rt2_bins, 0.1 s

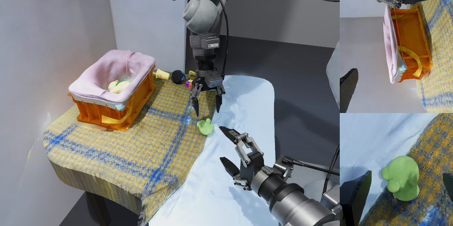R 348 -45 96, -18 29 -94, 84 54 1, 71. L 289 169 190, 69 -70 -16, -16 7 -99, 88. Camera 291 561 601, 22 -73 -65, -96 -29 0

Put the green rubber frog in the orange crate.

0 128 128 116 128 128 129 75 128 128 128 128 128 128 30
